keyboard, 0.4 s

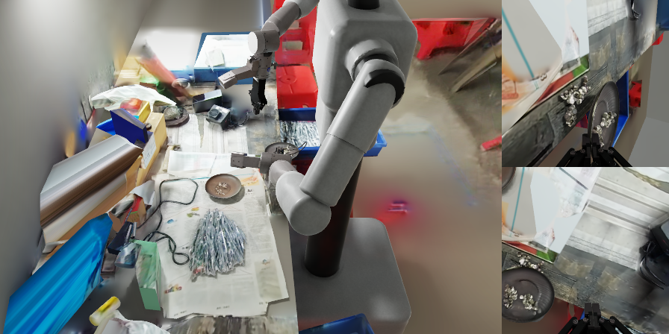R 19 866 1280, -7 100 -4, -42 0 91, 0. L 96 960 1131, 10 58 81, 9 -82 57, 3. Camera 1003, 0 66 75, 100 0 0

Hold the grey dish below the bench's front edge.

R> d1 L> d58 f14 s26 e4 x3
